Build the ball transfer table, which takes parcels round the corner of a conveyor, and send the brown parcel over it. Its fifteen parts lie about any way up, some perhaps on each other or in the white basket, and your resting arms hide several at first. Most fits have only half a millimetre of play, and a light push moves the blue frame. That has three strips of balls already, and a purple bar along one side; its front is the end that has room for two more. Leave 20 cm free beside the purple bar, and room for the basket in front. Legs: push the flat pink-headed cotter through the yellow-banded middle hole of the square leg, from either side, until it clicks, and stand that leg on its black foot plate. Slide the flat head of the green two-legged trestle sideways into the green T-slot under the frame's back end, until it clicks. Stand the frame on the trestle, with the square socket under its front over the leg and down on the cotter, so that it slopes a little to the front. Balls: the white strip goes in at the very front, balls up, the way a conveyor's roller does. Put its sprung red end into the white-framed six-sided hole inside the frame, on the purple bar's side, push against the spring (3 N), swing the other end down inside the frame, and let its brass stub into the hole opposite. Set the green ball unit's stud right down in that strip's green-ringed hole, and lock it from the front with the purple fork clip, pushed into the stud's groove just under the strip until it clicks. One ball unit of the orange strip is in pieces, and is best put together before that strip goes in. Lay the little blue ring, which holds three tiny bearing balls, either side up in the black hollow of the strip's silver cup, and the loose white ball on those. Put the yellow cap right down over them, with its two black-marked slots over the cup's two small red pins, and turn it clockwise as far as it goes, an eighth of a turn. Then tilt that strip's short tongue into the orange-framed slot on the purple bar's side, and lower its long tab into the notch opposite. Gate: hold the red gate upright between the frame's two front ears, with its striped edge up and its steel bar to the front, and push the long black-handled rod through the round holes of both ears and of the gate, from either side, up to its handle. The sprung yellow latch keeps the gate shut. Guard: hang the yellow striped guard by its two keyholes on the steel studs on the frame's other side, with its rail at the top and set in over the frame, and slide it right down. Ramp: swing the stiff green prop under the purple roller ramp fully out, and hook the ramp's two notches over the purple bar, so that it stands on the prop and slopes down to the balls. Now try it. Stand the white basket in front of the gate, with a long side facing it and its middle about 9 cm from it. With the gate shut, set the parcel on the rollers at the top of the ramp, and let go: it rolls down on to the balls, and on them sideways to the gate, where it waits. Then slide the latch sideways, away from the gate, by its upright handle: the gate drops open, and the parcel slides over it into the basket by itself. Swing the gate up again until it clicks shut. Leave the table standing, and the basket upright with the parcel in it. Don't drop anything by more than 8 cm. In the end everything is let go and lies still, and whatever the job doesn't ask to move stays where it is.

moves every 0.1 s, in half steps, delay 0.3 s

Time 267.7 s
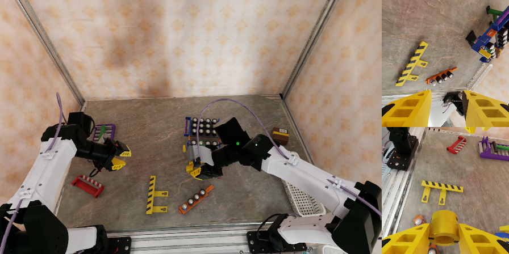C551 R505653329424565498486487598028 L449660342559577522556441559033

R504548480507480464490 L421582477471484533500
R505548483508480463490 L417582478471482533500
R505546483507480464490 L421578479473484531500
R505548483507480464490 L418578482473484533500
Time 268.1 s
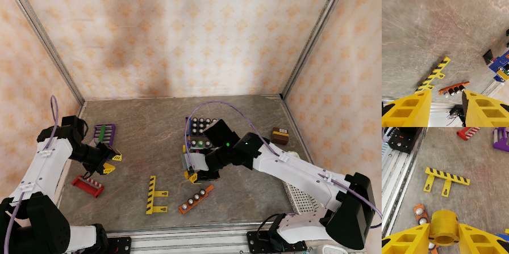C551 R504658326436577496474483595028 L437668341545587519556455569033

R508548482508480463490 L416578481474484536500
R508546482507480464490 L419576483475484534500
R508546482508480463490 L416576481475482534500
R510548482508480461490 L414578481475480534500
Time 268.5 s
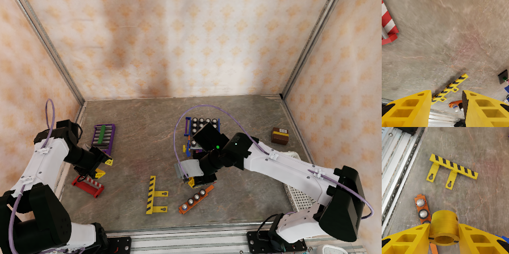C551 R503662325446584497465481592028 L427675340534593516555467577033

R510546482506482462490 L418574480475480532500
R512548483506480460490 L416574480475480534500
R514548483507480458490 L414574479474478536500
R514546483508482461490 L417570478475478534500
